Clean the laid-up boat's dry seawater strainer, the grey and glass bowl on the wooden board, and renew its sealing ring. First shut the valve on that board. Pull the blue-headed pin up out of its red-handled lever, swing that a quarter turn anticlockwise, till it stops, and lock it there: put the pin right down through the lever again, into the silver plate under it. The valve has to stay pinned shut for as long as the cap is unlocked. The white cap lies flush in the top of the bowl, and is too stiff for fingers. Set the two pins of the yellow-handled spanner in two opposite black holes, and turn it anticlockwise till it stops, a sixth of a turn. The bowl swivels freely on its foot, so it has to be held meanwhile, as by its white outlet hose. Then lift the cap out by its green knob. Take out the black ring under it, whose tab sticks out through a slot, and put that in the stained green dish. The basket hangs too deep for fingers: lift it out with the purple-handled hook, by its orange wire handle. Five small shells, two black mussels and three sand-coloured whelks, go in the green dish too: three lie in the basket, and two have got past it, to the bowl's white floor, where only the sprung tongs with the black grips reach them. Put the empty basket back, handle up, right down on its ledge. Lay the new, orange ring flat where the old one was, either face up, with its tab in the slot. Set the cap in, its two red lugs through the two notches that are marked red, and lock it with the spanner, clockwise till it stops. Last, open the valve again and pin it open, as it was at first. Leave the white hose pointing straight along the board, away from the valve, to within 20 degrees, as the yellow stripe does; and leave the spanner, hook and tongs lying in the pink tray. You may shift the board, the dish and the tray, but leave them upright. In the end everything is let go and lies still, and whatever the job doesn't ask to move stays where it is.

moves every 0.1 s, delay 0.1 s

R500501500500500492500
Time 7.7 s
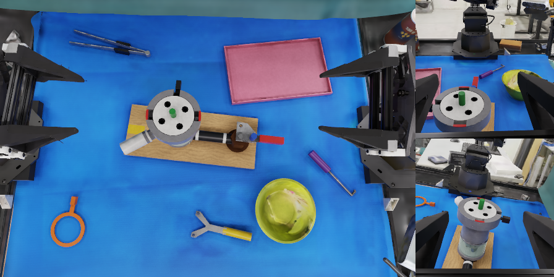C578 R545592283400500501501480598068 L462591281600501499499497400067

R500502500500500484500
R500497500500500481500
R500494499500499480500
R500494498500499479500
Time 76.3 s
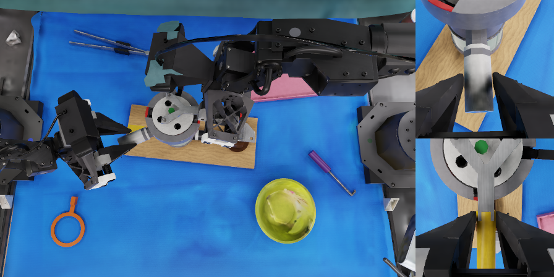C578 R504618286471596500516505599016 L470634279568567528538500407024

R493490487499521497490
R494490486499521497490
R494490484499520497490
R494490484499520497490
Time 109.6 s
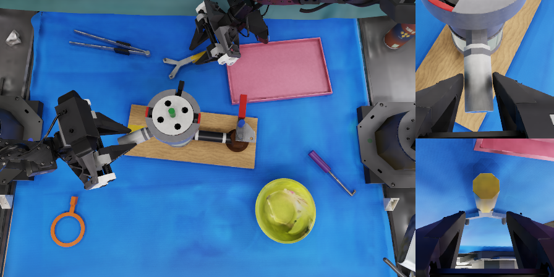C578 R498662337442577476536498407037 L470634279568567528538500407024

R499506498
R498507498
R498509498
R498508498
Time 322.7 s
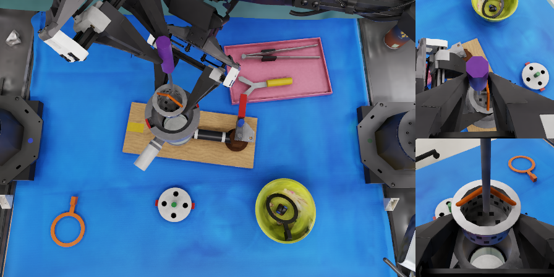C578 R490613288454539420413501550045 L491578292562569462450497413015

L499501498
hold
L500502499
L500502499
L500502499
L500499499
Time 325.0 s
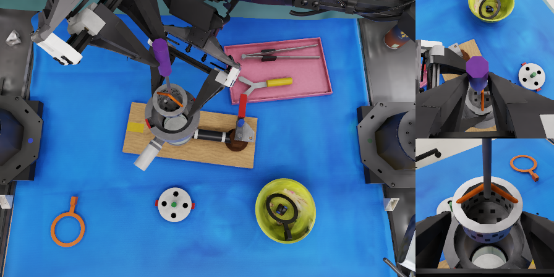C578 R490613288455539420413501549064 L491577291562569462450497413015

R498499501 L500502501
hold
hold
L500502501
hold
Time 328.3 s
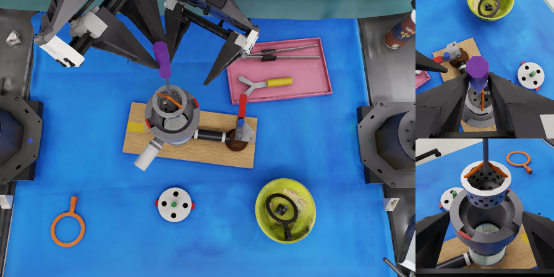C578 R497607300454538420413501550066 L490580291561569461450496413015

L498516499
L499516499
L499511499
L499509498
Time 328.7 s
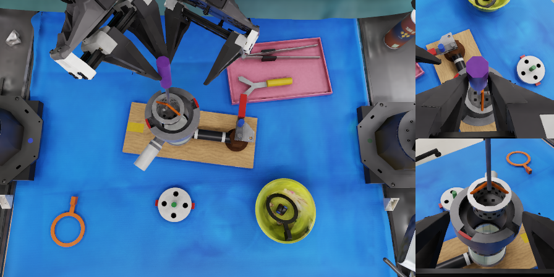C578 R497607300454538420413501550066 L490587291559570461450494414015

L499509498
L498510498
L498505498
L499504498
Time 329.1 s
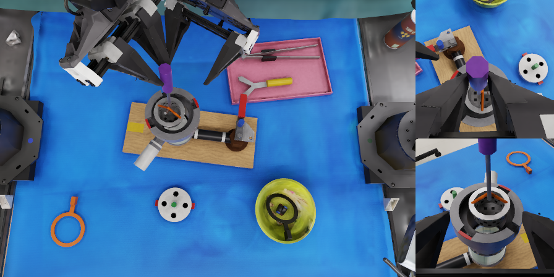C578 R497607300454538420413501550066 L490592291559571461450494413015

L500503499501500497490
L501504499501500497490
L501504499501500497490
L501503499501501497490
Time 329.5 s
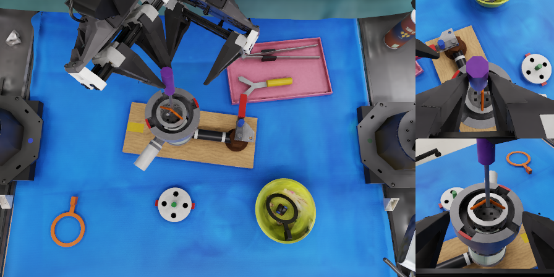C578 R497607300454538420413501550066 L490594291560570462451495413015

L500500499501501497490
L499498498
L499498499
L499497499
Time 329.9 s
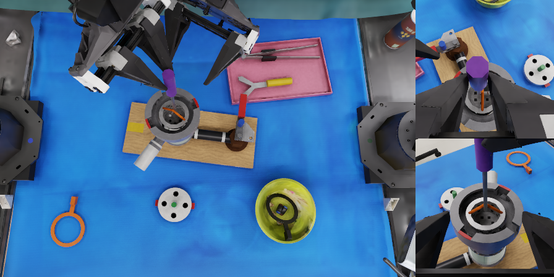C578 R497607300454538420413501550066 L491596291561569462450496413015

L499497499
L499496498
L499498499
L500498499
hold
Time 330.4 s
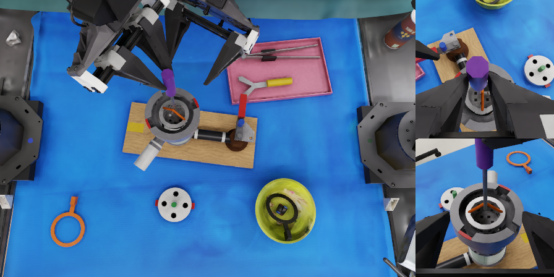C578 R497607300454538420413501550066 L491595291562568462450497413015

hold
hold
L499500499
L499501499
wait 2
L499504499
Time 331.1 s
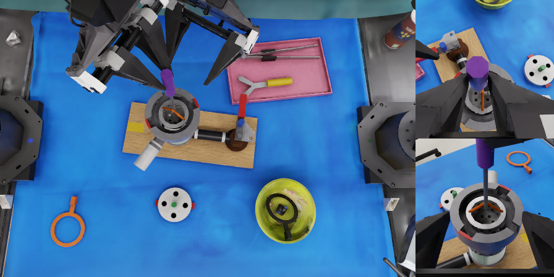C578 R497607300454538420413501550066 L490595291562568462450497413015

L499507499
L499509499
L500508500
L501509500
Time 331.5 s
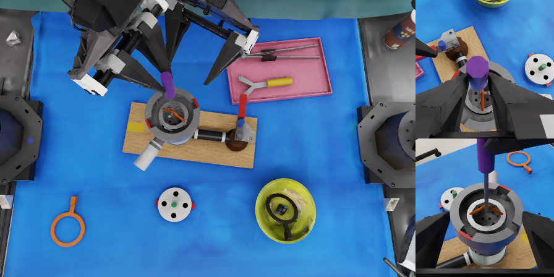C578 R497607300454538420413501550066 L490597290562568462450497414015

L501509500
L501507500
L500505500
L500503500
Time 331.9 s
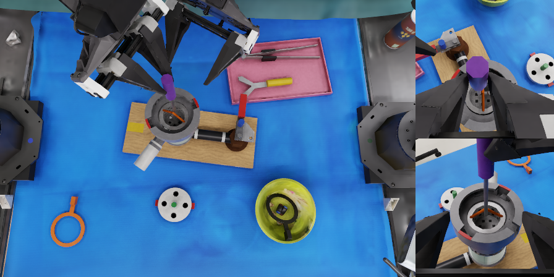C578 R497607300454538420413501550066 L490599290563568462450498413015

L501503500
L501502500
L501503500
L501502500
L501503500
L501502500
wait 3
R514498500 L498508499500500502490
R530496500499500499500 L497516499499500503490
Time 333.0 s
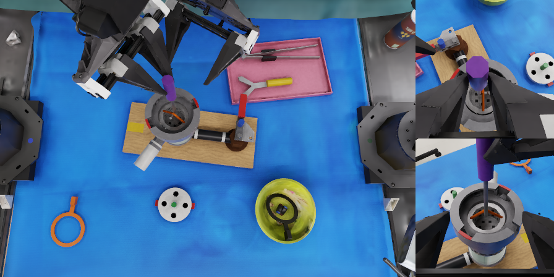C578 R497607300454538420413501550066 L490600290562568462450497413015

R539494502 L496522499499500503490
R528497503 L497516499
R528500496 L499514500
R532503489500499500500 L500515500
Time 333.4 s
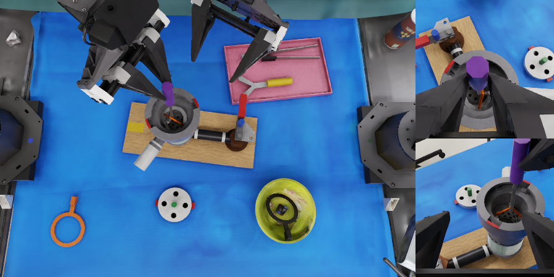C578 R508605300454538420414502551066 L489605290560570461450495413015

R538503486501499501500 L501517500
R527503491 L500512500
R528505490 L501509501501500499490
R532507489 L501508501
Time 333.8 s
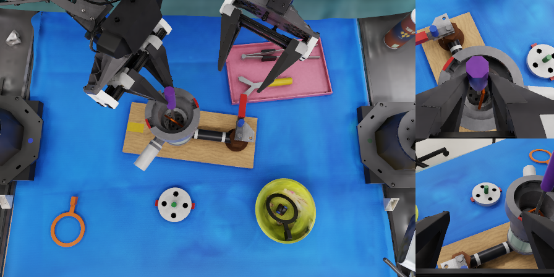C578 R519605296454538420413500550066 L490610290560570461450495413015

R538506486 L501509500501500498490
R528505490 L500507500
R528506489 L500507500
R532507488 L500508500
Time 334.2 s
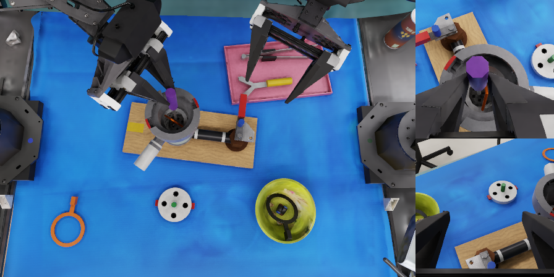C578 R530605292453538420414499550066 L490612291562569462450497413015

R536507487 L500509500
R528507490 L500507500
R524506492 L500504500
R521507492498499498500
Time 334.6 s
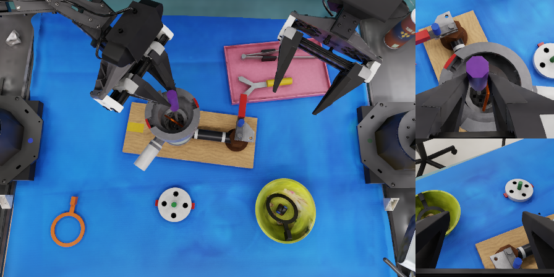C578 R541605287453538420414498550066 L490614291562569462451497413015

R519507493
R516507495
R513507496498499498500 L499501499
R511506497498500498500
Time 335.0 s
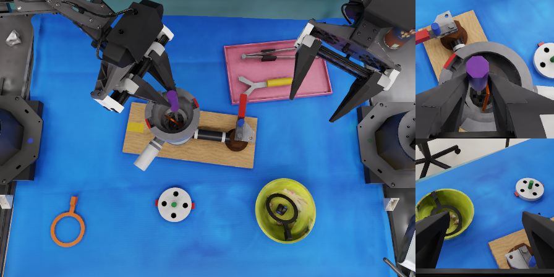C578 R547605285453538420413498550066 L490614291562569462451497413015

R509506497498500498500
R508506497498499498500
R508507498498499497500
R508506498498499497500
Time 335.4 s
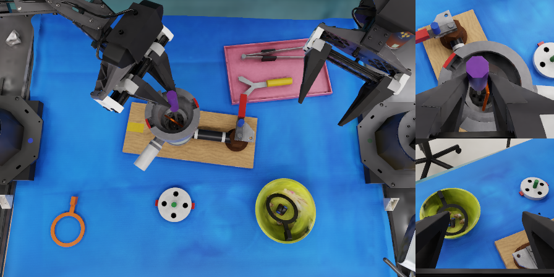C578 R550605283453538421413498550066 L490615291562569462451497413015

R506506499497499498500
R503506500497500498500
R501506501497500498500
R499506502498500498500
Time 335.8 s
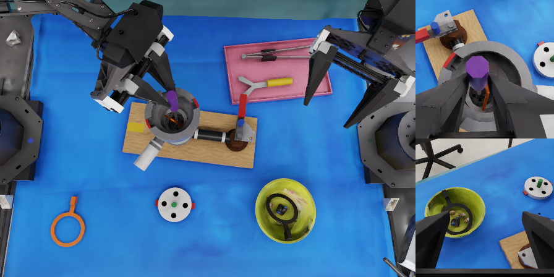C578 R552605282453538420413498550066 L490615291562569462451497413015

R499506502498499498500
R499506502498499498500
R499505501498500498500
R499503501
R499502501
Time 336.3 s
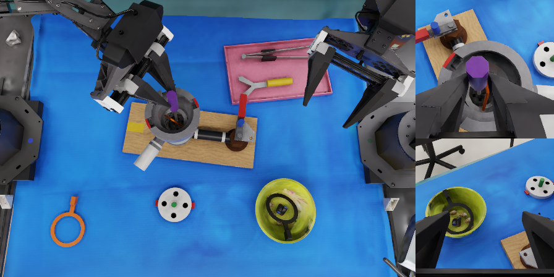C578 R552606283454538420413499550066 L490615291562569462450497413015

hold
hold
hold
hold
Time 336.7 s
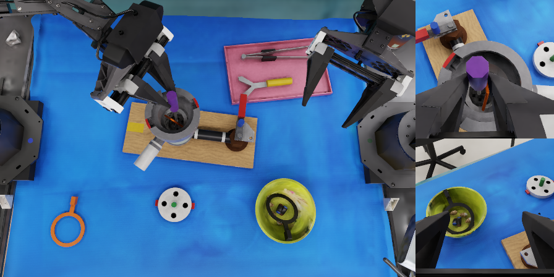C578 R552607283454538420413500550066 L490615291562569462450497413015

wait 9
L502499505
L503500509
L505499510
L507500513500500500490
L506499512
L504500509
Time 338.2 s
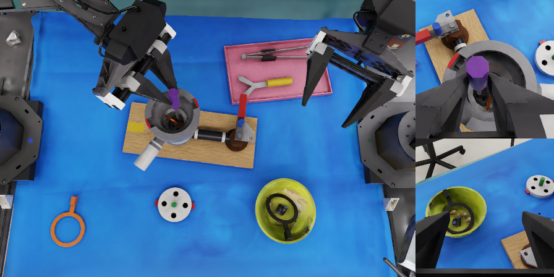C578 R552607283454538420413500550066 L491615292561569461449497414015

L503499506
L503500505
L503500506
L502499505
L503497506
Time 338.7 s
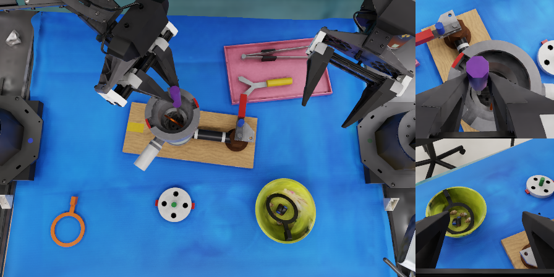C578 R552607283454538420413500550066 L491615293561569461449497414015

L504495506501500499490
L506491506502500497490
L507487508502499496490
L506476508502499496490
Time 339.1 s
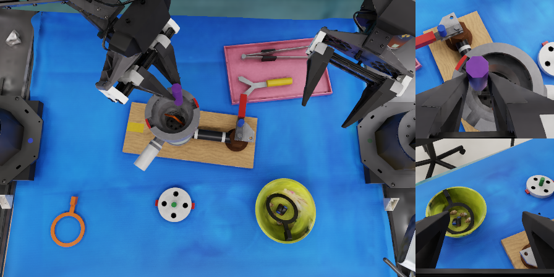C578 R552607283454538420413500550066 L492613293561568461448497414015

L504466507502499497490
L502459505
L500454502
L493454494500500501490
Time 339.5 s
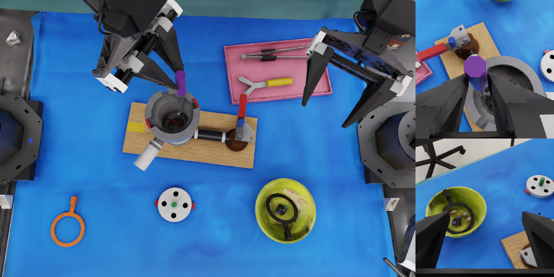C578 R552607283454538420413500550066 L494603295563568462449499414015

L488454488499500503490
L490468489
L494482492
L498493495
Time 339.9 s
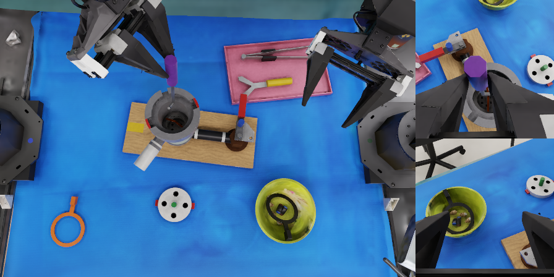C578 R552607283454538420413500550066 L491592294561569461450496414015

L499495496
L499496495
L499495495
L499496496
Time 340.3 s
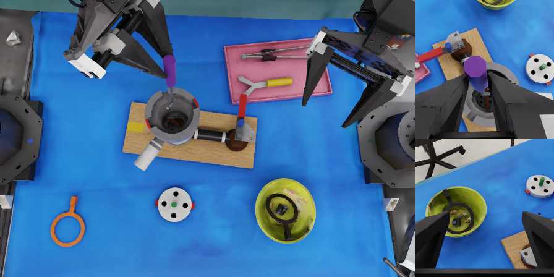C578 R552607283454538420413500550066 L491591293561569461449497414015

L500498498
hold
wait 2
L508496508496494503490
L516492514492488506490
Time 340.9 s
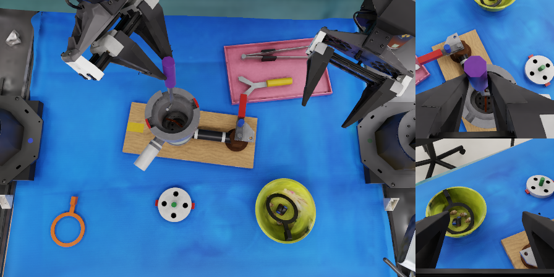C578 R552607283454538420413500550066 L491590293561569462450496413015

L520496517490485508490
L519503518489484509490
L518506519488483509490
L518508519488482509490
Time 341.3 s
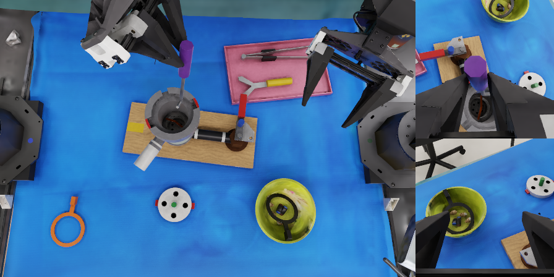C578 R552607283454538420413500550066 L497587296562570464467481407015

L518508520488481509490
L518509520489481509490
L518508521489482508490
L518508521489482508490
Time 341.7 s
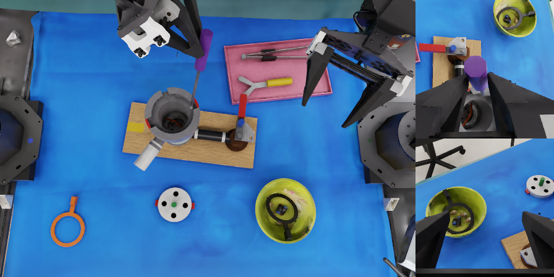C578 R552607283454538420413500550066 L503589301562571467491464407015

L518508521489481508490
L517508521489481508490
L517508521489481507490
L517508521489481506490
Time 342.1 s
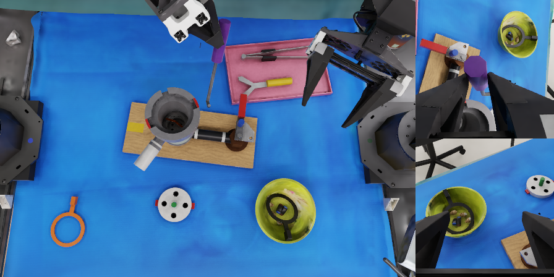C578 R552607283454538420413500550066 L510591306562573470517451414015

L517509522489481506490
L517510521489481506490
L516511521489481506490
L515512520490481506490
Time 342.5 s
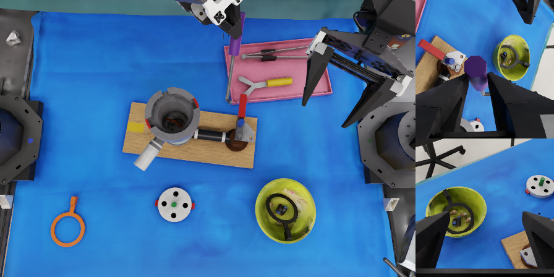C578 R552607283454538420413500550066 L516594310562574473540441430015

L514514520489481507490
L512515519489481506490
L511518517489482506490
L510518515490481506490
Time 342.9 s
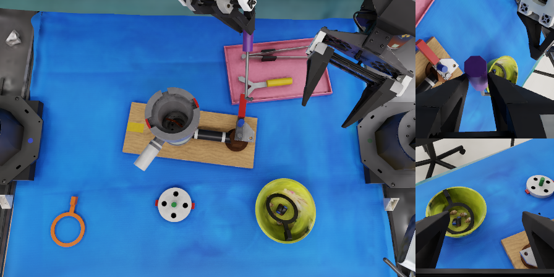C578 R552607283454538420413500550066 L521598314562575476559436451015

L510519515490481506490
L509520513490481505490
L508521511489482505490
L507522510489481505490
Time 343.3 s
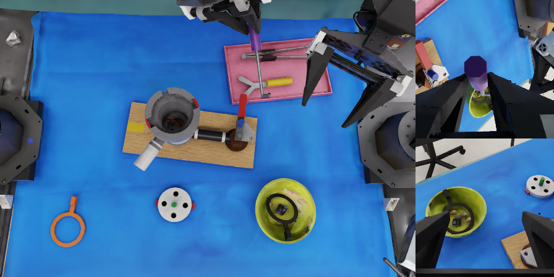C578 R552607283454538420413500550066 L524604318562576480573435477015

L505525508489482505490
L504526508490482505490
L503529507489482506490
L504528506489481505490
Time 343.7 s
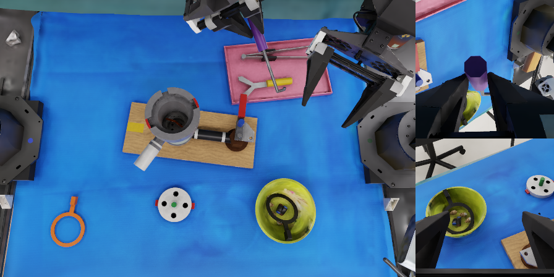C578 R552607283454538420413500550066 L527610321562577484578438505015

L504528506489481505490
L504528504489482504490
L503528504489482504490
L503528505489482504490
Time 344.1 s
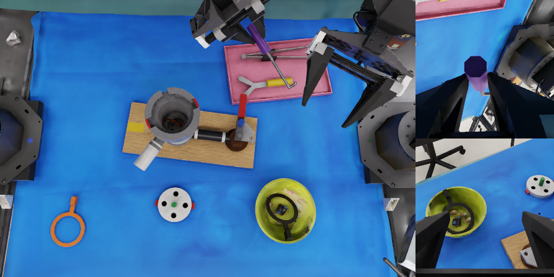C578 R552607283454538420413500550066 L529618323563577488576444534015

L503527505489482504490
L503528505489482504490
L503527504489482504490
L503527504489482504490
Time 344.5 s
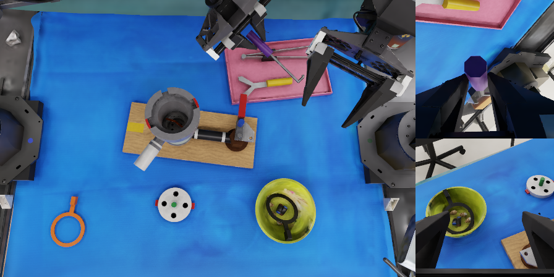C578 R552607283454538420413500550066 L531626325563577491566454559015

L503528504490482503490
L503528505490482503490
L502528505489482503490
L502527504489482503490
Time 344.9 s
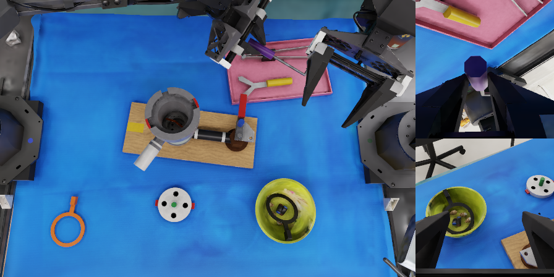C578 R552607283454538420413500550066 L533633327563578495550465580015

L502527504489482502490
L502528504489482502490
L502527503489482502490
L501528503489481502490
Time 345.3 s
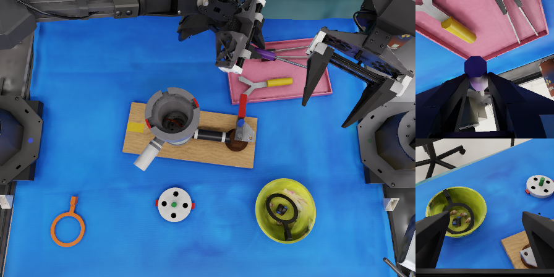C578 R552607283454538420413500550066 L535641328563578498528479594015

L500528502489482502490
L500528502489482501490
L499529502489483501490
L498528501490485502490
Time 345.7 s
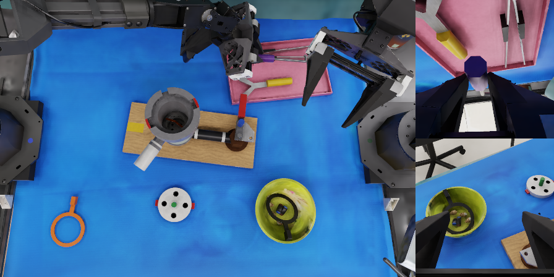C578 R552607283454538420413500550066 L537649330563578502504494600015

L497524500492488502490
L498520500496494501490
L498517500
L498516500
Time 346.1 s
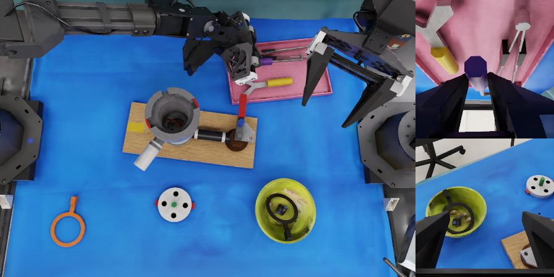C578 R552607283454538420413500550066 L538655330562578504491502600015

L497515500501500501490
L497514500
L498513499501500500490
L497514499
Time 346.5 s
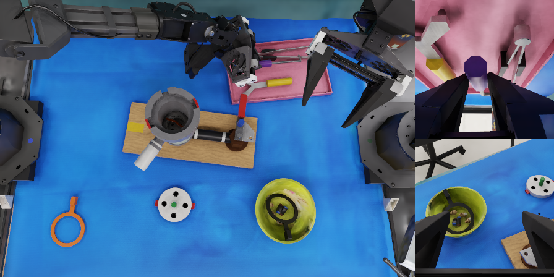C578 R552607283454538420413500550066 L538659331563578505490502599015

L497510498
L496507499
L496506498
L496504499
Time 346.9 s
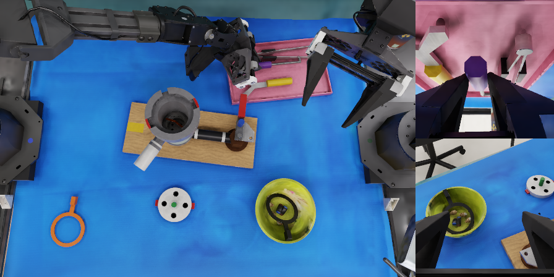C578 R552607283454538420413500550066 L539660331564577505489502599015

L496505499
L496505499
L496504499
L497503499
hold
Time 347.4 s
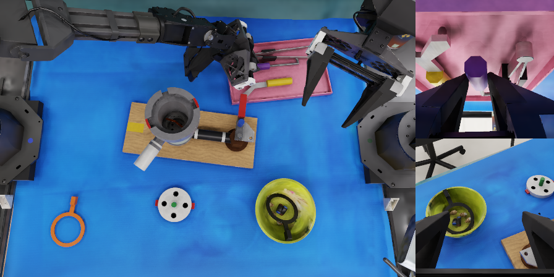C578 R552607283454538420413500550066 L538662331563578505490502599015

hold
hold
hold
R500511509503504494500 L500499500500500500514
R498522520506508488500 L500499500500500500510
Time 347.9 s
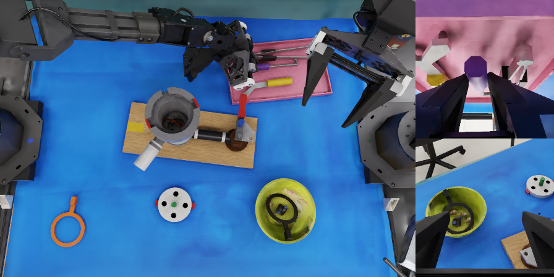C578 R552607283454539420414501550066 L537662331562578505490502599016

R498529526509512484500 L500499500500500500508
R497530529510513483500
R497530529510514484494 L503489500500500498500
R497530530510515485494 L505477502501500496500
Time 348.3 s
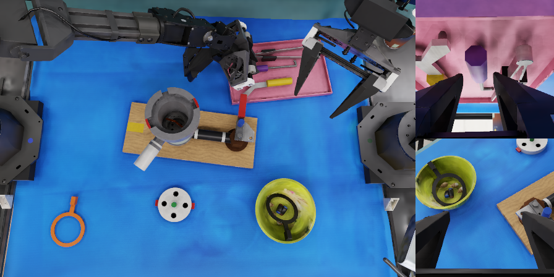C578 R552616291452554431423511562065 L537662331562578505490502600025

R497531529510515487488 L505469502501500496500
R497531528511515487491 L506461502501500496500
R498531528510516488488 L501455499505506499500
R498532527510517488492 L497450496510512500500
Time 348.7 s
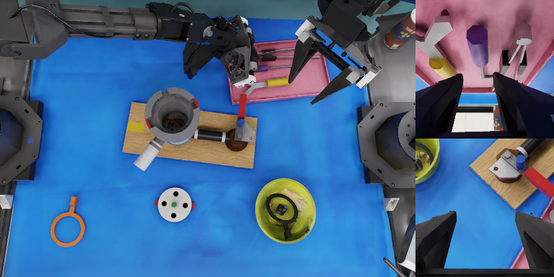C578 R550626301451570448439515578052 L537656330563578504492501600025

R500533525509517489488 L493453494513516502500
R500534525510518489491 L491459492514517503500
R500534521509517490494 L490467491513518503500
R501532517508514492500 L490471492512516502500
